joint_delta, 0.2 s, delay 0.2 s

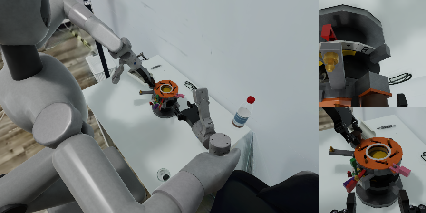R joints 109 87 -130 -96 73 -12 57, 400 -243 270, 31 90 -31, 94 -33 0, 49. L joints -97 33 109 -109 43 -24 -52, 448 32 172, 45 -21 -87, 42 91 0, 43. Camera 21 -565 878, 39 49 -78, 78 -63 0

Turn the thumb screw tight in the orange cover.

R500500500500500500500501 L509467486499441590411483
